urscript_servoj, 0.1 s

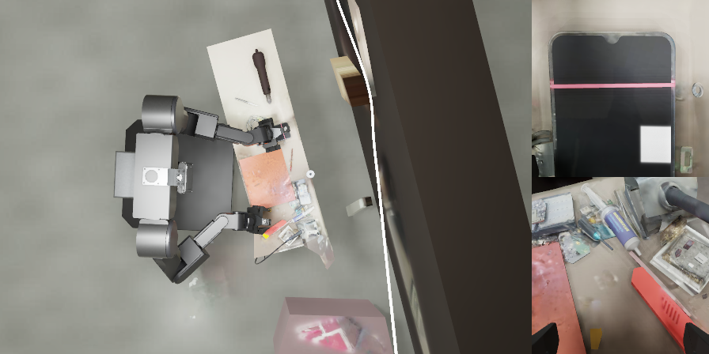R joints -1 25 44 -104 -22 -45 38, 485 -165 119, 74 1 -67, 1 -100 0, 71. L joints 3 -2 -11 83 6 29 -63, 498 203 29, 35 11 -93, 31 -95 0, 95. Torso joints 20. Base. Camera 413 13 2005, 3 0 -100, 100 5 3
servoj([-0.0243, 0.4359, 0.7714, -1.8131, -0.3783, -0.7888, 0.6581]) # right
rq_move(75) # right
servoj([0.0502, -0.0405, -0.1949, 1.4401, 0.0983, 0.5035, -1.0942]) # left
rq_move(13) # left
set_torso([0.020])
set_base([0.000, 0.000, 0.0000])

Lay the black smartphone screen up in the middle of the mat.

servoj([0.0502, -0.0405, -0.1942, 1.4276, 0.1032, 0.5007, -1.0814]) # left
rq_move(11) # left
set_base([0.000, 0.000, 0.0001])
